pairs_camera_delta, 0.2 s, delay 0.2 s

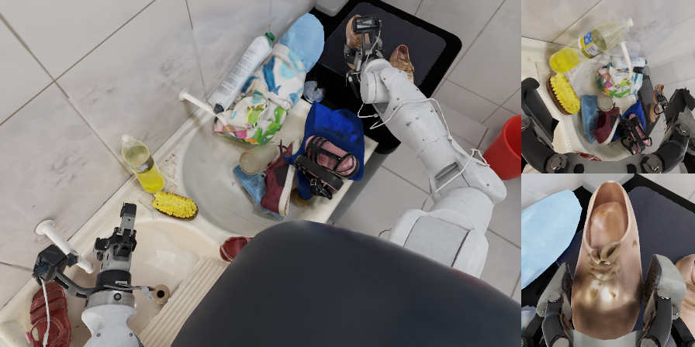R 299 -385 1033, -4 -70 72, 99 -10 -4, 80. L -274 92 667, -16 -78 60, 52 -58 -62, 120. Camera 892, 0 -41 -91

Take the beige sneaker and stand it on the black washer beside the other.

R: position x=+8 y=-14 z=+17 rotation rx=-4.3 ry=-0.7 rz=+6.0 grip=-40 | L: position x=+0 y=+0 z=+0 rotation rx=+0.0 ry=+0.1 rz=+0.0 grip=+1
